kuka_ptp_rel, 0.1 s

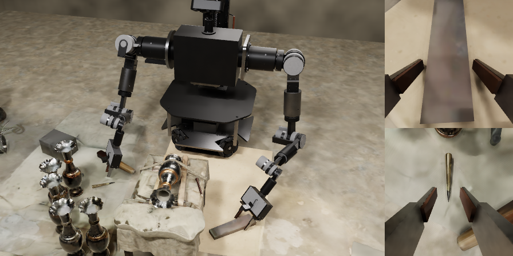R joints 116 -83 -98 -92 -9 107 58, 461 -429 83, 20 -29 -94, -83 -56 0, 35. L joints -99 -83 115 -90 -26 63 28, 576 299 19, 38 -45 -81, -77 -64 0, 74. Camera 1856 374 1426, -80 -20 -56, -24 97 0

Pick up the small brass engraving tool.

R: GRIP(32.9)
L: PTP_REL {A1 0.01, A2 0.04, A3 -0.03, A4 -0.13, A5 -0.05, A6 0.07, A7 0.02}
